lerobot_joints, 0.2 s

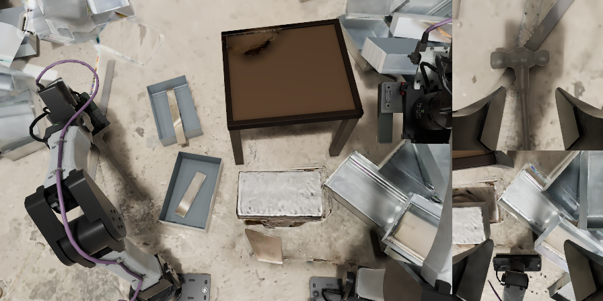R joints -12 86 111 -88 -5 -10, 273 -271 316, 45 -1 -89, -2 -100 0, 87. L joints 30 104 75 -17 -6 -7, 401 466 124, 55 43 -71, 62 -78 1, 61. Camera -9 -3 884, 40 10 -91, 4 -99 -10
{"right_j1.pos": -12.0, "right_j2.pos": 86.2, "right_j3.pos": 110.5, "right_j4.pos": -88.1, "right_j5.pos": -5.0, "right_j6.pos": -10.2, "right_grip.pos": 100, "left_j1.pos": 30.5, "left_j2.pos": 103.8, "left_j3.pos": 74.6, "left_j4.pos": -16.7, "left_j5.pos": -5.6, "left_j6.pos": -6.6, "left_grip.pos": 70}

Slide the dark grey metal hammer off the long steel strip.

{"right_j1.pos": -12.0, "right_j2.pos": 86.2, "right_j3.pos": 110.5, "right_j4.pos": -88.1, "right_j5.pos": -5.0, "right_j6.pos": -10.2, "right_grip.pos": 100, "left_j1.pos": 31.2, "left_j2.pos": 106.5, "left_j3.pos": 74.3, "left_j4.pos": -12.4, "left_j5.pos": -7.9, "left_j6.pos": -8.2, "left_grip.pos": 69}
